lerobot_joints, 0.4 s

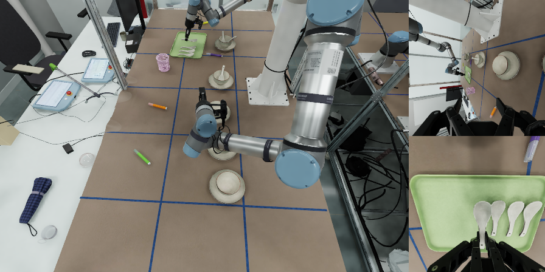R joints 57 -81 85 -55 115 233, 593 -542 60, 26 -1 -97, 10 99 1, 16. L joints -58 -97 -86 -207 -136 62, 424 363 272, 10 -89 -44, -6 43 -90, 87. Camera 385 1103 1016, 2 -57 -82, -100 -4 0
{"right_j1.pos": 57.1, "right_j2.pos": -80.7, "right_j3.pos": 85.0, "right_j4.pos": -55.0, "right_j5.pos": 114.9, "right_j6.pos": 233.2, "right_grip.pos": 18, "left_j1.pos": -57.9, "left_j2.pos": -96.5, "left_j3.pos": -86.2, "left_j4.pos": -207.5, "left_j5.pos": -136.4, "left_j6.pos": 62.3, "left_grip.pos": 99}

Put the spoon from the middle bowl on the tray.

{"right_j1.pos": 56.6, "right_j2.pos": -80.0, "right_j3.pos": 83.2, "right_j4.pos": -54.6, "right_j5.pos": 114.1, "right_j6.pos": 233.4, "right_grip.pos": 0, "left_j1.pos": -59.2, "left_j2.pos": -96.2, "left_j3.pos": -85.3, "left_j4.pos": -208.5, "left_j5.pos": -137.9, "left_j6.pos": 61.9, "left_grip.pos": 100}
